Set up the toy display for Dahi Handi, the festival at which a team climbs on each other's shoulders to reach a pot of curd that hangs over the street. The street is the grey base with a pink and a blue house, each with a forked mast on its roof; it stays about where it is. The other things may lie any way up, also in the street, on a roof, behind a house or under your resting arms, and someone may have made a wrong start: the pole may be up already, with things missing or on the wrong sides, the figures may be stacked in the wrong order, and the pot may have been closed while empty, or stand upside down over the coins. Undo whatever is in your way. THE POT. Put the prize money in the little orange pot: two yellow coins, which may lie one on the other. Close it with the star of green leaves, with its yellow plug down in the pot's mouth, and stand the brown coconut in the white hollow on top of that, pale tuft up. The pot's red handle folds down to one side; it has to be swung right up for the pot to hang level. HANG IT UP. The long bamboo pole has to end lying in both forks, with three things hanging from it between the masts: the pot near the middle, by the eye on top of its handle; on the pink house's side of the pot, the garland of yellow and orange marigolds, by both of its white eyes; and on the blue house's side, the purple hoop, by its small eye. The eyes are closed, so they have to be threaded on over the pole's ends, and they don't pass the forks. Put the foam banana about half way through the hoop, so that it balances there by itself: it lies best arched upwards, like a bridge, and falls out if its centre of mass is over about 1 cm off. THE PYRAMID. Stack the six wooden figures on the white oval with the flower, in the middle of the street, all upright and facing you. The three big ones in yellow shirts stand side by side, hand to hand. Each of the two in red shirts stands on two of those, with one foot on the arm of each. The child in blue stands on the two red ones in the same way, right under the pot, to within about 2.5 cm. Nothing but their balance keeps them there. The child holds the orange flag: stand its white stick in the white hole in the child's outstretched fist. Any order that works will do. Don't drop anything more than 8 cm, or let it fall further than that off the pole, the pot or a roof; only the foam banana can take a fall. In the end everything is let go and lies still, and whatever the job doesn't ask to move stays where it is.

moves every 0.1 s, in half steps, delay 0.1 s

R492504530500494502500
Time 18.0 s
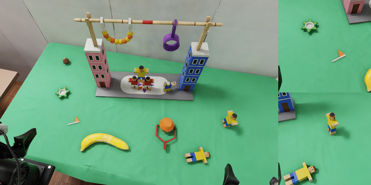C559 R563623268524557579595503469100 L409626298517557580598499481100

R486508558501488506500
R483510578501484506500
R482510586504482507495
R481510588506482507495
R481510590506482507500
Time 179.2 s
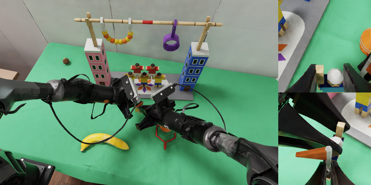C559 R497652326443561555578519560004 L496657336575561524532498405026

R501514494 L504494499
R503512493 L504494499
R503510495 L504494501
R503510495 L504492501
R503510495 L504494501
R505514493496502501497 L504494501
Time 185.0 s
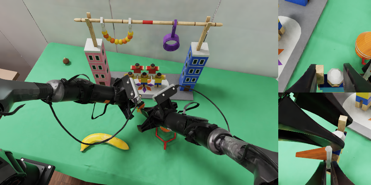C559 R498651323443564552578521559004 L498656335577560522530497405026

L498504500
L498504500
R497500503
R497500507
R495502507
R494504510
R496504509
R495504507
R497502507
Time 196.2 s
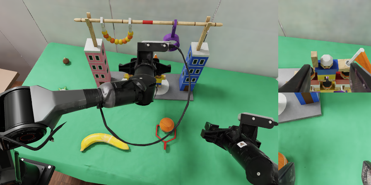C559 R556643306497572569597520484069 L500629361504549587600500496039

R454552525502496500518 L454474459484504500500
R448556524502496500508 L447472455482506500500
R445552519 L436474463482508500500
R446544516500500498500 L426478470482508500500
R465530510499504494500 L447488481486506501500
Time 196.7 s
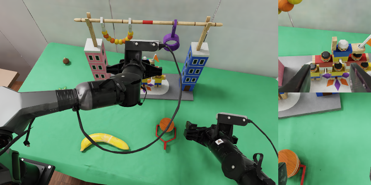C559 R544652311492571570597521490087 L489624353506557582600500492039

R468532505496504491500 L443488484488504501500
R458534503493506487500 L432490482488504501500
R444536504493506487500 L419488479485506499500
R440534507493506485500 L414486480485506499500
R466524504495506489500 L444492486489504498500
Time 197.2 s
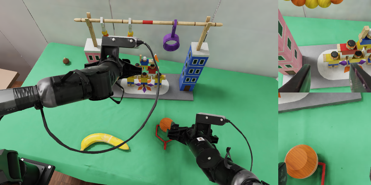C559 R533658312497574568598516488087 L474621350508564577599501489039

R462526502495508485500 L445494484492504500500
R451534503492510481500 L436496481492504500500
R437540502489512478500 L423494478489504498500
R461530499492510481500 L443494484491504498500
R487518497495506487500 L445494482491504498500
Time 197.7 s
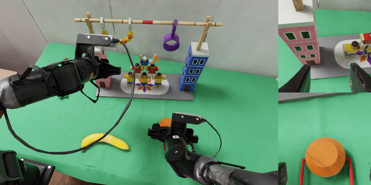C559 R520664313507577564598506482087 L460620347508568573599501488039

R505510497496504491500 L438496479492504500500
R510508498498502492500 L424496474492504500500
R510508498499500494500 L447498481494504499500
R510506498 L446498479495504497500
R507506496 L439498477495504497500
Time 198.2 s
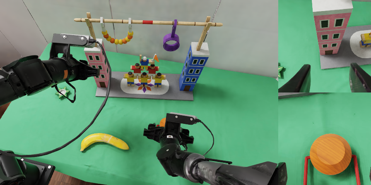C559 R520665313509577563598504481087 L447619343509571570599501487039

R505504497 L426498472495504497500
R505504497 L450498478
R503504497 L452500476496502499500
R502502498 L443502474
L427502467496502501500
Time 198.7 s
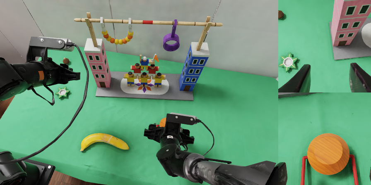C559 R521665313510577563598503481087 L433618339509573568599501486039

L451502474
L453502472
L447506467496500501500
L440508462
L454508467
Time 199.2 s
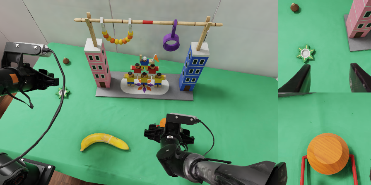C559 R521665313510577563598502481087 L420618334507573568599502487039

L464508469496502501500
L472508474
L476508475498500500500
L481506478
L485506481
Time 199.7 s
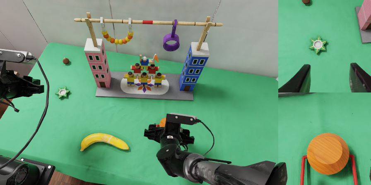C559 R521665313510577563598502481087 L412619330505573568599504487039

L488504482498500498500
L492504483
L492504483
L492506483498500498500
L497504486
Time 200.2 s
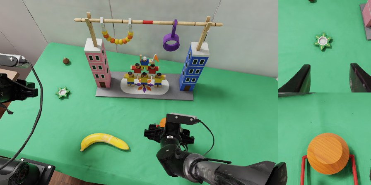C559 R521665313510577563598502481087 L408619327504573568599505488039

L502504489
L505504493
L505502495
L507502494
L507502494
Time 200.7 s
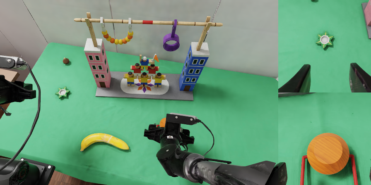C559 R521665313510577563598502481087 L408619327504573568599505488039

L505502495
L503502497
hold
hold
hold
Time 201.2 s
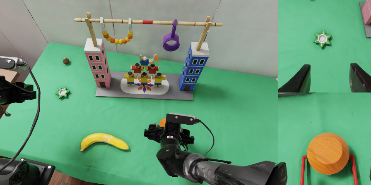C559 R521665313510577563598502481087 L409619326505574568599504488039

R505510511
R508520525
R505520521
R499522523
R495520524
R493518524
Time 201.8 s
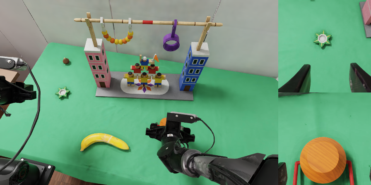C559 R523669316512577563598500482087 L409619326505574568599504488039

R493516522
R492514520
R492514520
R491512516
R493512516
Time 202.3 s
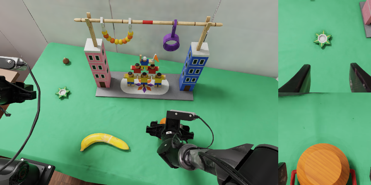C559 R523672319512577563598500482087 L409619326505574568599504488039

R493514516
R493512514
R492508512
R492504508
R494502508
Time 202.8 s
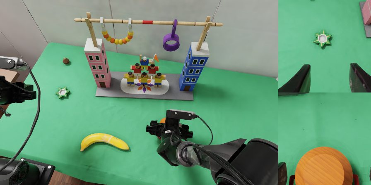C559 R524674320512577563598500482087 L409619326505574568599504488039

R493502506
R493502506
R493500506
R497500503
hold
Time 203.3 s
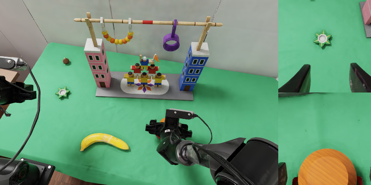C559 R523674321510577563598502482087 L409619326505574568599504488039

hold
hold
R500500500500500500460
R500500500500500500460
R500500500500500500460
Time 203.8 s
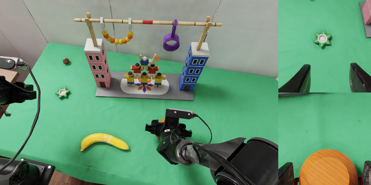C559 R523674321510577563598502482056 L409619326505574568599504488039

R500500500500500500460
R500500500500500500460
R500500500500500500460
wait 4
R500482500 L526512506503504493506
R500464500 L554524512506510488506
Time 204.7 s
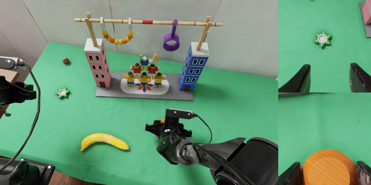C559 R523674321510577563598502482057 L410620326506574567599503487042

R498452500 L564528519509510486500
R498452500499500506490 L569526524513510483507
R498456500500502510490 L574528527513510483507
R498460500499502515490 L580528527512512481500
R498470500501502512490 L556518522509508486500
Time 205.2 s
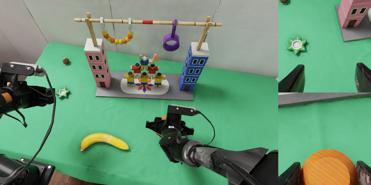C559 R523666321508578562598506480057 L425628329521569569597493478051

R497480503498504517490 L560516519509510486507
R493486504497506525490 L569520517509512484507
R489488505496506530490 L584526516510514479500
R488488503499504523490 L562516513509510484500
R486488503497504525490 L564514512508512482507
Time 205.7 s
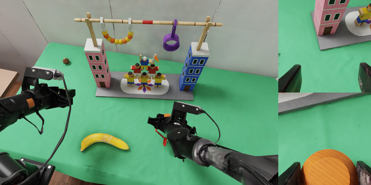C559 R522664321499580559595519476057 L438633331533563570594483471058

R485488505498504527490 L574516510508516480507
R483488506497506531490 L589520511507520478500
R484488504499504525490 L565512508506516482500
R481486506498504527490 L569510507506518480506
R477486507495506532490 L577514505503522477506
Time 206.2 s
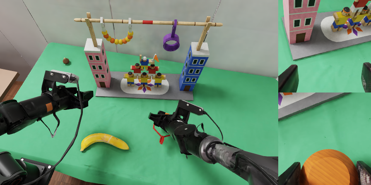C559 R520664322488581558589534471057 L451638333546557568589474462067

R479486509494506530490 L577510503503522477500
R470484511492506537490 L582508502500528473507
R466482514489508541490 L587508503500534471507
R461482517486508546490 L589504503497540468500
R458484515482510549490 L585498504496542466500
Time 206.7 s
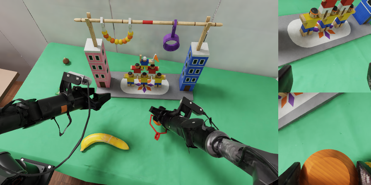C559 R515662325471580553576553463057 L467643334566549557575460447077

R458482514480508548490 L577490505495542466500
R460480513480506548490 L571486505495542466500
R460478515478506546490 L562486504493542469500
R460474515478506546490 L558486503493542469500
R461470517476508546490 L551486501491542469500
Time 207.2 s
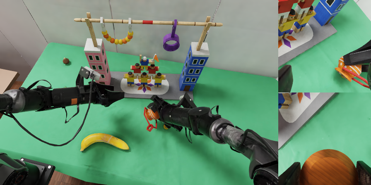C559 R508659329449574544553567448057 L481642336587535533548444433077

R462468515476506546490 L547488500491542469500
R463466517475506545490 L530488497493530479500
R463464517475504545490 L515490495497518486500
R465460516473504545490 L507492494499508494500
R467458516473504545490 L505494497499504496500
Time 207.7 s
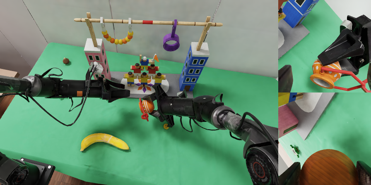C559 R502654333431563535529569434057 L487641336595525517529436429077

R467456518471504545490 L504494499
R469454517471504543490 L504494499
R471454517473504543490 L504496499
R475456516476502538490
R479460515481502533490
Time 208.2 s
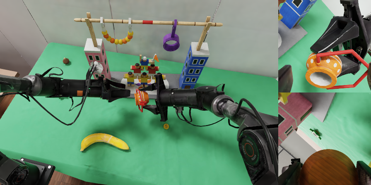C559 R497648337417549527509559420057 L488640336596524515528435429077

R486468509487502523490
R487472507490502519490
R487472507490502519490
R488472509490502521490
R488470511490502521490
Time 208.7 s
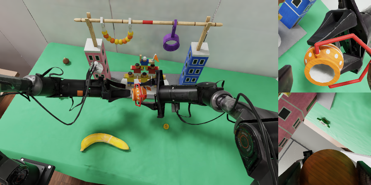C559 R495645338412541524501552415057 L488640336596524515527435429077

R488470511490502521490
R490472508492502518490
R493476504495500513490
R494480501498500511490
R494482501500500508490
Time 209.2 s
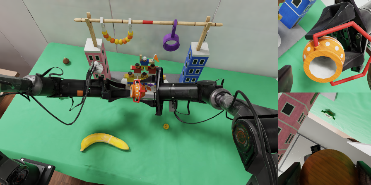C559 R494643340410536523497547412057 L488640336596524515527435429077

R496484501501500506490
R496486501501500506490
R496486501501500506490
R496486501
R498490502
R498494502
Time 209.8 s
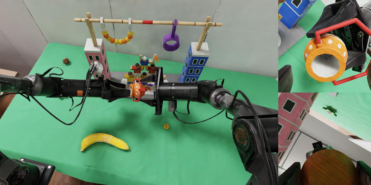C559 R493641340409534523496547412057 L488640336596524515527435429077

hold
hold
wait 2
L515502503
L530504506500502498500
L539508508
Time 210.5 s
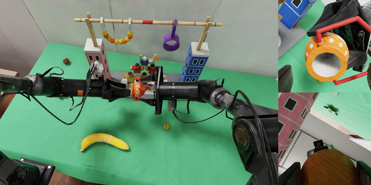C559 R493641340409534523495548412057 L489641336596523514526435428077

L537510510497500497500
L529508510
L523506509
L520504506
L520506506
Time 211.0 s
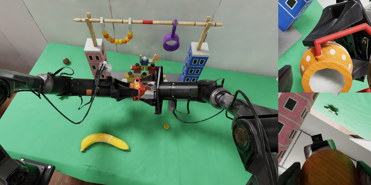C559 R493641340409534523495548412057 L495642337597521513524433429077

L514508507
L514510507
L514510507
L513510505
L508508506
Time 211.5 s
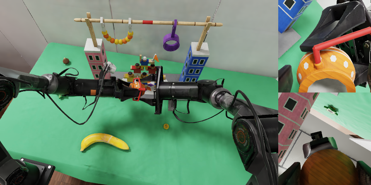C559 R493641340409534523495548412057 L498643337597521513524433430077

L503506505
L501504506
L501504506
L501504506
L501504504
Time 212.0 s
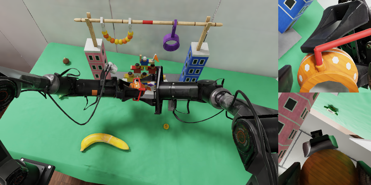C559 R493641340409534523495548412057 L499643337597522513525433430077

L500502502500498502460
L500500500500500502460
L500500500500500500460
L500500500500500500460
L500500500500500500460
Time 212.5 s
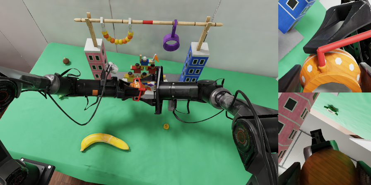C559 R493641340409534523495548412057 L499644338596522514526434429057

L500500500500500500460
hold
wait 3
R500500500500500500514
R500500500500500500512
R500500500500500500509
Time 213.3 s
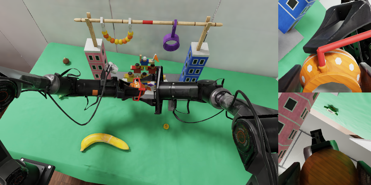C559 R493641340409534523495548412067 L499644338596523514526434430057

hold
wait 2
R521492493
R542486488
R565480481501500496500
R576480473502498491500
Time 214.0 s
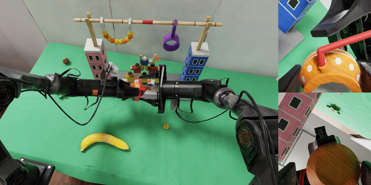C559 R499638340409533524495550413067 L499644338596523514526434430057

R554488476500498492500
R549494473504494481500 L484518512498488511490
R550498468509492469500 L467536526495476522490
R559498460516490460500 L452552533492468530490
R565498461519492457500 L445556537491464535490
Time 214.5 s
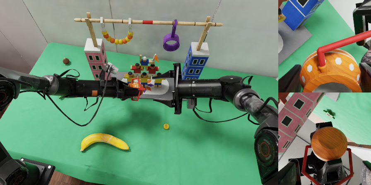C559 R511633335413543524506556418067 L495648340592531522537435433057

R569502460519492455500 L441556530492464537490
R569506460518494453500 L439554520492462537490
R571508460518494453500 L440552505490464537490
R570508458518494453500 L438552496490466537490
R573506459518494453500 L433548486488466540490
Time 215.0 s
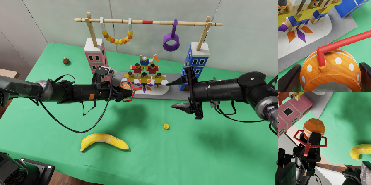C559 R523630327427563526529563428067 L483660343574554539567445450057

R573506459520494450500 L430548479488468540490
R573504459522494450500 L426544473486470540490
R572504457522494450500 L426542470484470540490
R575502459522494452500 L421538468483472541490
R575500459520492452500 L418534465481474541490
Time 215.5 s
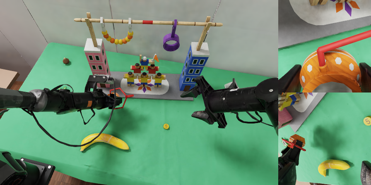C559 R536628317447579532553560439067 L469668338547575547588463470057

R573498461520492450500 L414530466476476540490
R573496461520492450500 L412526464474478539490
R573496461520494450500 L414522466469480538490
R571494461520494450500 L421516467465482535490
R571492461520492450500 L428510471462482531490
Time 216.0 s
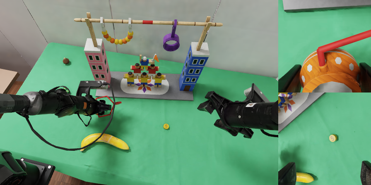C559 R549625307471587540573547451067 L452673331519591536598485488057

R571490461520492450500 L433506474459484528490
R570488464520492450500 L444506478459486526490
R568486464519492449500 L452510478454488525490
R566484465517492449500 L465518481463490519490
R561486470516494453500 L476522485472494514490
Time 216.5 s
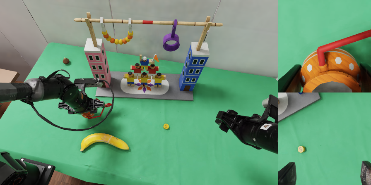C559 R560622298496586550588527461067 L442673327501599512600499500057

R547490479513496464500 L485520489481496508490
R540490485511496469500 L490518492489498507490
R536490488512498471500 L490516494493498504490
R533490491510498473500 L490514492495498503490
R529490493509498477500 L490512494
